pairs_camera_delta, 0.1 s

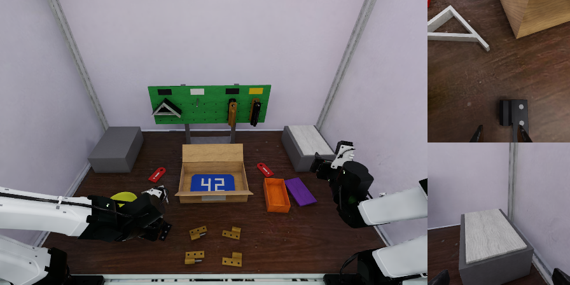R 419 55 714, 26 -55 80, 97 18 -19, 94. L -188 259 650, 17 29 94, 95 21 -24, 32. Camera 664, 0 -77 -63

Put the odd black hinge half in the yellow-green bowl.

R: position x=+0 y=+0 z=+0 | L: position x=+6 y=-4 z=+4 rotation rx=+2.6 ry=+0.9 rz=-0.5 grip=-1
